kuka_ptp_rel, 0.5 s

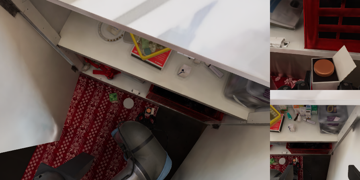R joints -73 -53 -110 -77 82 14, 374 -281 960, 52 1 -85, 1 -100 0, 88. L joints -121 -198 -87 68 125 -22, 474 -42 129, 87 14 -47, 15 -99 0, 37. Camera 385 14 1253, 16 7 -98, 39 -92 0

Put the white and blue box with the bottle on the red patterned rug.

L: PTP_REL {A1 -0.05, A2 0.03, A3 -0.02, A4 0.08, A5 0.03, A6 0.00}
L: GRIP(87.6)
